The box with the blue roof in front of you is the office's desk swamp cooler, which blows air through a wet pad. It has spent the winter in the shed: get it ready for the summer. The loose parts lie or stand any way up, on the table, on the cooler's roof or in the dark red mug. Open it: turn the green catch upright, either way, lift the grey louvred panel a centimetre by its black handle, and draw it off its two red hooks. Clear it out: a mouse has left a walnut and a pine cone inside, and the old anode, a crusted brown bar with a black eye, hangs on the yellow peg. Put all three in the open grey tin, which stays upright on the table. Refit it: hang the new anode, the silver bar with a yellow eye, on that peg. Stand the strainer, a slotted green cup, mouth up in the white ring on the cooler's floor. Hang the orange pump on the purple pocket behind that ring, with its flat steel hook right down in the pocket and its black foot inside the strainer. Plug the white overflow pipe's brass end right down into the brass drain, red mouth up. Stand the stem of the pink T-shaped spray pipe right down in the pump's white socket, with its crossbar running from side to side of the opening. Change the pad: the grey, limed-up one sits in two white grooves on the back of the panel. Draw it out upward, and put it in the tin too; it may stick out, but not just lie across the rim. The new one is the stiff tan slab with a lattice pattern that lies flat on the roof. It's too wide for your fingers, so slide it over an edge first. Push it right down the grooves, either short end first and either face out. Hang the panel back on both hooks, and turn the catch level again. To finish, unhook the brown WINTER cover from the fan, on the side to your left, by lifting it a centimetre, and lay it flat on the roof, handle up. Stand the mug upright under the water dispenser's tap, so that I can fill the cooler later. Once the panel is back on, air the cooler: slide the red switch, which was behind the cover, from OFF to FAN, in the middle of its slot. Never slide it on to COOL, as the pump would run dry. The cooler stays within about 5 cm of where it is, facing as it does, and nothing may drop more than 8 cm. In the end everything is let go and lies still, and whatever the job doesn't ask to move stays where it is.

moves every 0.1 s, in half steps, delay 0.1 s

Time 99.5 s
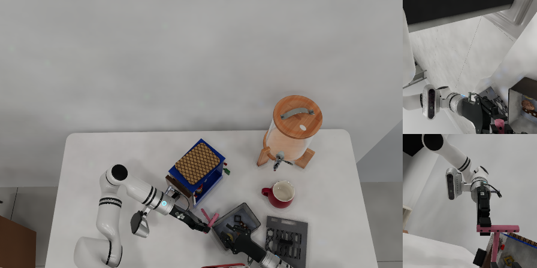C564 R513787310419492558556462573022e593747240 L501777307578553468473576559012e435727283

hold
R472490515
R443480531
R431472534
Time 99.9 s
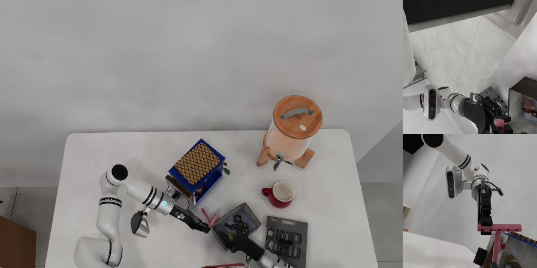C564 R508786313419493558556462574022e592748241 L501777307578553468473576559012e435727283

R439478533
R453486531
R461490529
R480494516
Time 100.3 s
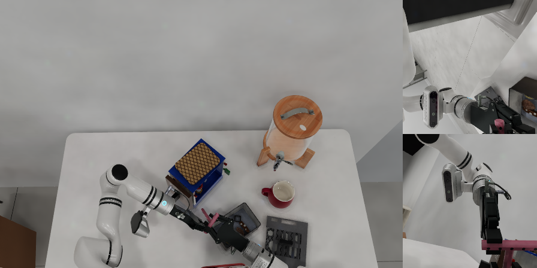C564 R498783318419492558556462574022e589749244 L501777308578553468473576559012e435727283

R493496507e503498512
R500498504e507498507
hold
hold
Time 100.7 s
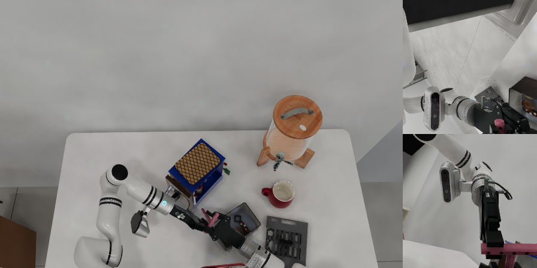C564 R497783319419492558556462573022e588749246 L501777308578553468473576559012e435727283

hold
R500498500500500500478
R500498500500500500478
R500500500500500500489
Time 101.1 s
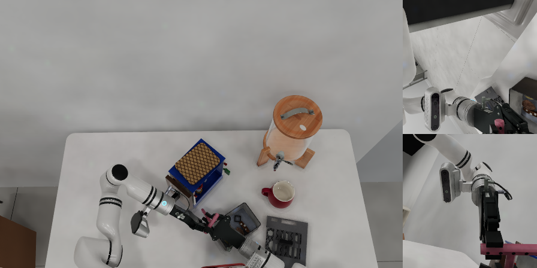C564 R497783319419492558556462573010e588749246 L501777307578553468473576559012e435727283

R500500498500500500492
R500500498500500500492
R500500498500500500492
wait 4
L498500500500500500514
L498500500500500500514
L498500500500500500512
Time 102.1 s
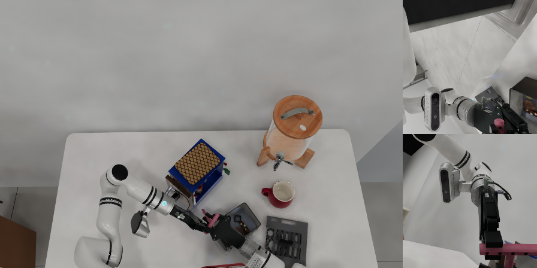C564 R497783319419492558556462573009e588749246 L501777308579553468473576559017e435727283

R502500504 L499500494
R502500504 L499500494
L500500496
hold
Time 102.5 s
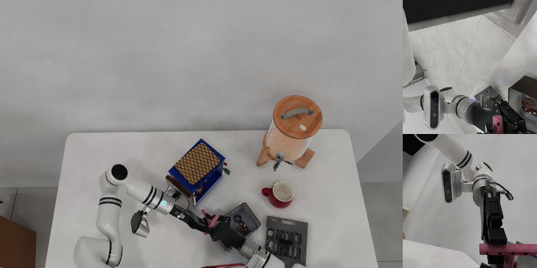C564 R497783319419492558556462574009e588749246 L501777308579553468473576559024e435727283

L473482509504500502500
L448464520506500501500
R514510531479504492492 L452472524531502505500
R529520561458510487492 L474488517553506508500
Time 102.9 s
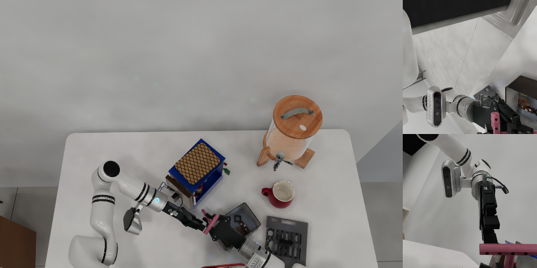C564 R498784322419497559556466575009e591748246 L495772311577557472473569567024e430727281

R543526574452516481492 L487502508561506509500
R545530575449516480492 L491506505562506511500
R543526578447514480492 L496506504561506509500
R541524580449514480492 L497506506561506509500
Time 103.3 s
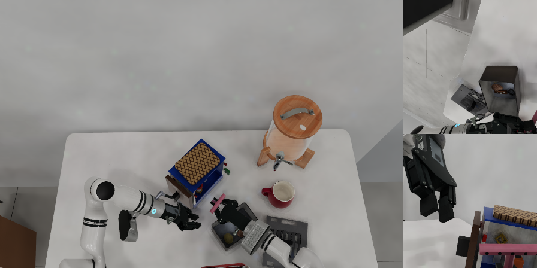C564 R505789335427526563561486578009e601743250 L493772312572569494474535590024e425734270

R532516565462510482492 L496506504561506509500
R524510550470508487492 L496506504561506509500
R513504525485504494492 L496506504547504507500
R503500508 L496504504537502504500
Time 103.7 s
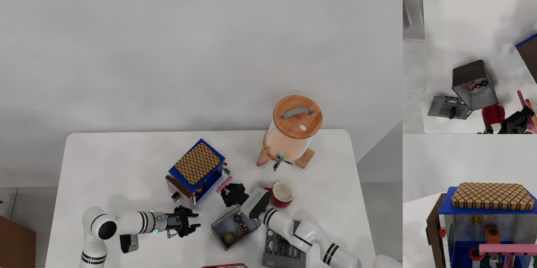C564 R512793348436550558567500574009e606734266 L492773313567570523480487597024e423742254

L498500502518500502500
hold
hold
hold
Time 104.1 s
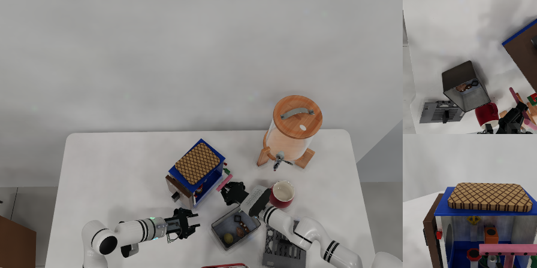C564 R512793348435550558567500574009e606734269 L492773314567569529480479596024e424744248

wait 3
R480500518
R460502537
R445498545
R445496545500498502491
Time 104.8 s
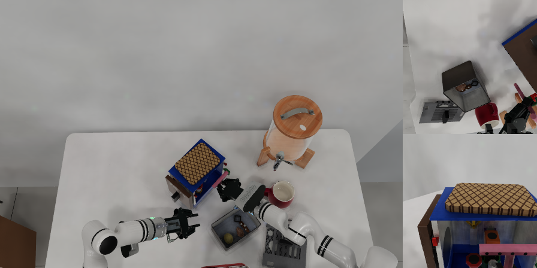C564 R506794353436550558567500574009e601734274 L492773314567569529480479596024e424744248

R446498542
R452498536
R466498520
R476500515
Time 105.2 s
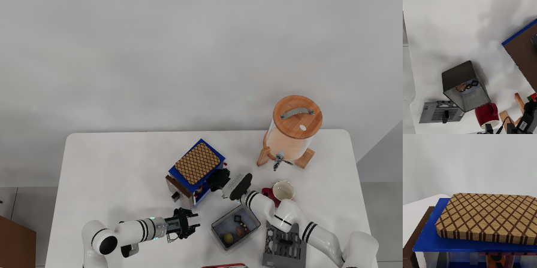C564 R498793360435550557566500575009e593734281 L492773314567569529480479596024e424744248

R480504516
R483502510
R490504501
R496512498
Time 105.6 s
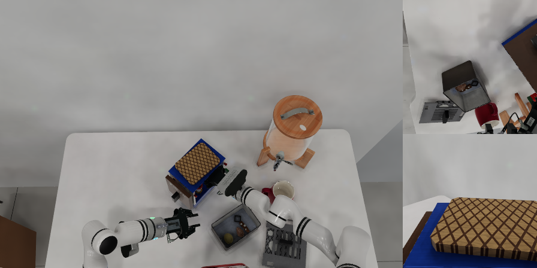C564 R495794363435550557566500575009e589733284 L492773314567569529480479596024e424744248

R498518498
R498516498
R498510498
R500512500
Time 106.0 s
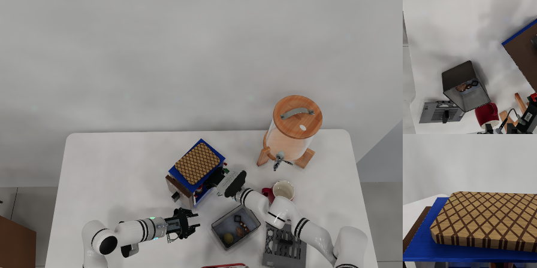C564 R495797362435550557566500575009e588734284 L492773314567569529480479596024e424744248

R500514500
R498514498
R498510498
R498506498
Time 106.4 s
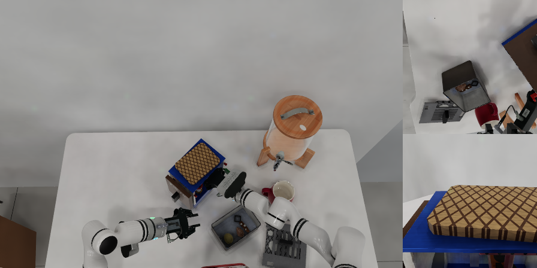C564 R495799362435550557566500575009e587734284 L492773314567569529480479596024e424744248

hold
hold
hold
R500502500500500500521 L497492523522524514520
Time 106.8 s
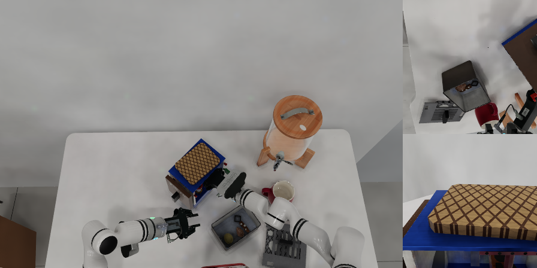C564 R495799362435550557566500575009e588734283 L492773314567569529480479596024e423743251

R500502500500500500521 L493484545543546525520
R522488479500500500517 L499476563554556534513
R543472457 L509474565557560538500
R578480441498500496500 L518470570557562538500
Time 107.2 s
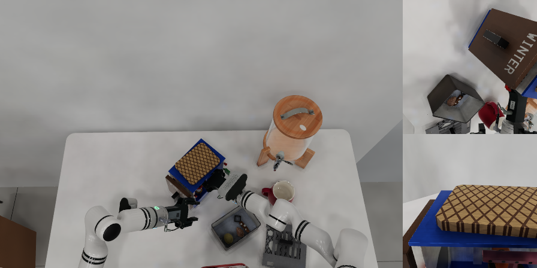C564 R498796358434549557565500576029e593734280 L493769324562573529525447581044e421737261

R595496429495500493500 L522472572557562538500
R591508429487496473500 L529472575557562540500
R579512433479492458500 L533472579555562542500
R562502445478488452500 L534472585555562542500
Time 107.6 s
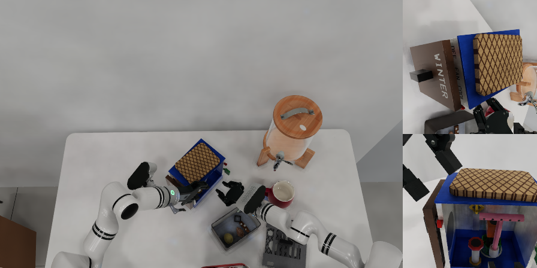C564 R515797344442565550563497578029e606726278 L498765338554578532571437533044e424726277

R557502451476486448500 L534474589553562542500e543446563
R553498456476484446500 L531482593551562542500e551448557
R552496458478484448500e456432571 L533488595549564543500
R549498456478486448500e442452559 L528504602549564543500
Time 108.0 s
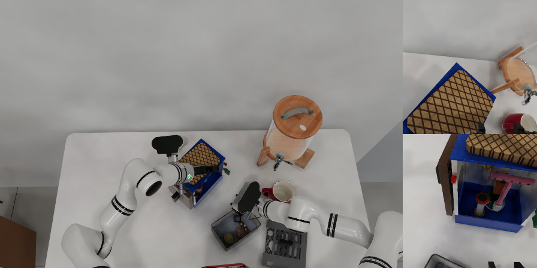C564 R527798334468589531552489585029e603709292 L504762357545580538589463473044e433716289

R547498452476488448500 L524514606549564541500
R547498454478486448500 L518522587538548532500
R549500454476486448500 L518522566529536523500
R549500454476486448500 L512514535514520513500
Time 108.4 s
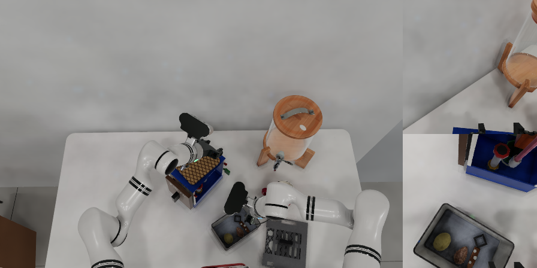C564 R538799323502599513539488591029e587702302 L507766375541579546575499434044e441710294

R547498454476486448500 L507502509
R549500452476486448500 L504496502
R549500452476488448500
R549500452476488448500
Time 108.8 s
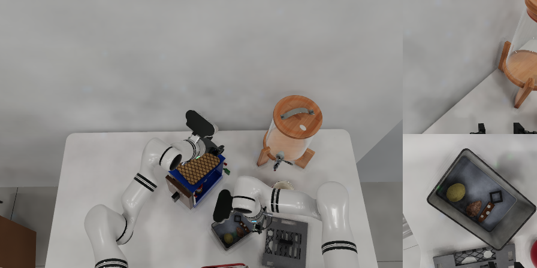C564 R549799314537593497527492596029e567702305 L508767376541579545574500433044e444709295

R549500452476488448500
R540500459481490458500
R531500468484492466500
R516500484492496483500
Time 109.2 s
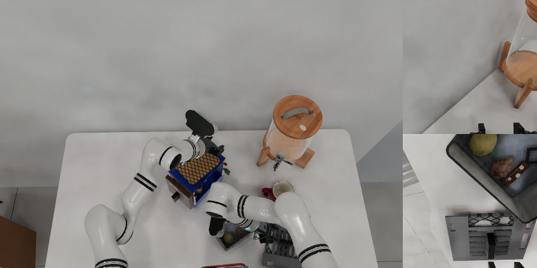C564 R558799306564576489517500599029e550708301 L508767376541579545574500433044e444709295

R503500494e493514493
hold
hold
R500502496
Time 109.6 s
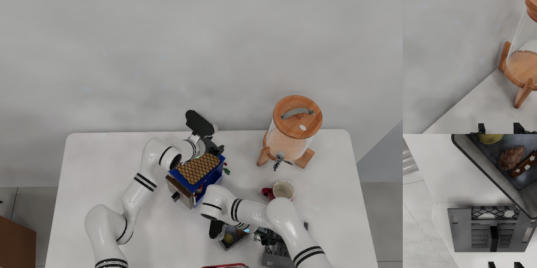C564 R559799306566574489517500599029e547711300 L508767376541579545574500433044e444709295

hold
hold
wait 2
L500514500
L500526500
